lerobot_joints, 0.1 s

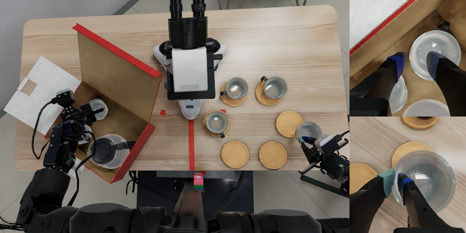R joints -1 71 -65 52 46 25 54, 189 -346 86, 63 44 -64, 57 -82 0, 5. L joints -8 -56 25 75 -68 21 33, 283 369 83, 45 16 -88, 34 -94 0, 27. Camera 143 -4 926, 14 7 -99, 1 -100 -7
{"right_j1.pos": -0.7, "right_j2.pos": 71.4, "right_j3.pos": -65.3, "right_j4.pos": 52.1, "right_j5.pos": 46.0, "right_j6.pos": 25.2, "right_j7.pos": 54.5, "right_grip.pos": 5, "left_j1.pos": -7.5, "left_j2.pos": -56.4, "left_j3.pos": 24.9, "left_j4.pos": 75.3, "left_j5.pos": -68.5, "left_j6.pos": 20.7, "left_j7.pos": 32.6, "left_grip.pos": 27}

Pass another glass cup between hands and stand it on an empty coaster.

{"right_j1.pos": 0.2, "right_j2.pos": 70.6, "right_j3.pos": -64.9, "right_j4.pos": 52.7, "right_j5.pos": 46.1, "right_j6.pos": 24.6, "right_j7.pos": 52.5, "right_grip.pos": 0, "left_j1.pos": -8.1, "left_j2.pos": -55.4, "left_j3.pos": 25.4, "left_j4.pos": 73.4, "left_j5.pos": -67.8, "left_j6.pos": 19.6, "left_j7.pos": 32.2, "left_grip.pos": 27}
